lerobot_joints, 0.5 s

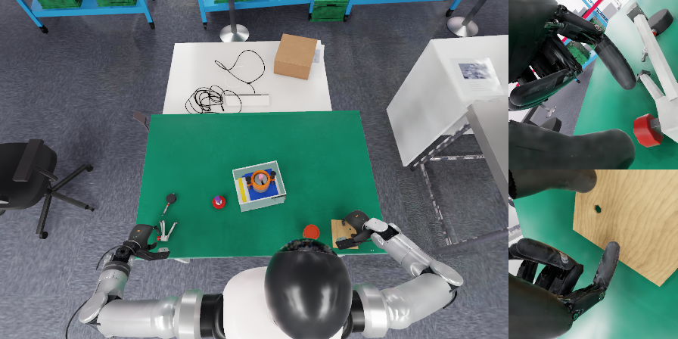R joints -20 -58 53 -85 39 14 -9, 299 -374 30, -12 -5 -99, 89 44 -13, 48, tips 35 126 121, 46 148 148, 30 99 79, 7 105 80, -18 110 73. L joints 1 60 -25 -66 -51 15 -21, 294 516 49, 6 8 -99, -99 10 -5, 39, tips 81 -123 104, 91 -134 137, 48 -91 76, 27 -99 79, 11 -103 74. Camera 51 53 1287, 42 0 -91, -4 -100 -2
{"right_j1.pos": -19.8, "right_j2.pos": -57.7, "right_j3.pos": 52.7, "right_j4.pos": -85.1, "right_j5.pos": 39.4, "right_j6.pos": 14.2, "right_j7.pos": -9.0, "right_grip.pos": 47, "right_thumb_x.pos": 35.2, "right_thumb_y.pos": 125.7, "right_thumb_z.pos": 121.1, "right_index_x.pos": 45.7, "right_index_y.pos": 148.3, "right_index_z.pos": 148.0, "right_middle_x.pos": 29.9, "right_middle_y.pos": 99.1, "right_middle_z.pos": 79.4, "right_ring_x.pos": 6.7, "right_ring_y.pos": 105.3, "right_ring_z.pos": 80.1, "right_little_x.pos": -18.3, "right_little_y.pos": 110.3, "right_little_z.pos": 73.1, "left_j1.pos": 1.3, "left_j2.pos": 59.8, "left_j3.pos": -24.6, "left_j4.pos": -66.3, "left_j5.pos": -50.7, "left_j6.pos": 15.2, "left_j7.pos": -21.2, "left_grip.pos": 38, "left_thumb_x.pos": 81.2, "left_thumb_y.pos": -122.6, "left_thumb_z.pos": 104.3, "left_index_x.pos": 91.3, "left_index_y.pos": -134.5, "left_index_z.pos": 137.0, "left_middle_x.pos": 47.6, "left_middle_y.pos": -91.2, "left_middle_z.pos": 75.6, "left_ring_x.pos": 27.3, "left_ring_y.pos": -98.9, "left_ring_z.pos": 79.3, "left_little_x.pos": 11.0, "left_little_y.pos": -103.4, "left_little_z.pos": 74.3}

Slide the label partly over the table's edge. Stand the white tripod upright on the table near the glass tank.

{"right_j1.pos": -19.9, "right_j2.pos": -55.7, "right_j3.pos": 53.4, "right_j4.pos": -81.5, "right_j5.pos": 40.7, "right_j6.pos": 12.3, "right_j7.pos": -10.0, "right_grip.pos": 45, "right_thumb_x.pos": 35.2, "right_thumb_y.pos": 125.7, "right_thumb_z.pos": 121.2, "right_index_x.pos": 45.7, "right_index_y.pos": 148.4, "right_index_z.pos": 148.0, "right_middle_x.pos": 29.9, "right_middle_y.pos": 99.1, "right_middle_z.pos": 79.4, "right_ring_x.pos": 6.7, "right_ring_y.pos": 105.3, "right_ring_z.pos": 80.1, "right_little_x.pos": -18.3, "right_little_y.pos": 110.3, "right_little_z.pos": 73.1, "left_j1.pos": -4.9, "left_j2.pos": 52.7, "left_j3.pos": -27.1, "left_j4.pos": -53.2, "left_j5.pos": -54.7, "left_j6.pos": 20.6, "left_j7.pos": -25.4, "left_grip.pos": 0, "left_thumb_x.pos": 74.2, "left_thumb_y.pos": -130.3, "left_thumb_z.pos": 88.5, "left_index_x.pos": 89.4, "left_index_y.pos": -124.5, "left_index_z.pos": 133.6, "left_middle_x.pos": 47.6, "left_middle_y.pos": -91.2, "left_middle_z.pos": 75.6, "left_ring_x.pos": 27.3, "left_ring_y.pos": -98.9, "left_ring_z.pos": 79.3, "left_little_x.pos": 11.0, "left_little_y.pos": -103.4, "left_little_z.pos": 74.2}
